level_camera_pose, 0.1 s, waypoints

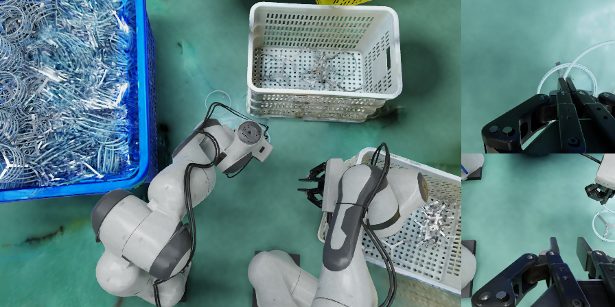R 200 1003 115, -64 76 10, 15 -1 99, 27. L 27 1218 297, -2 99 14, -11 -14 98, 3. Camera 1317, -2 98 21, 100 2 0
R550751279436576510515499599027 L507805324498599514489486598003

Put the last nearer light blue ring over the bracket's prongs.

R550751279436576510515500599026 L515804322500598520501480598000
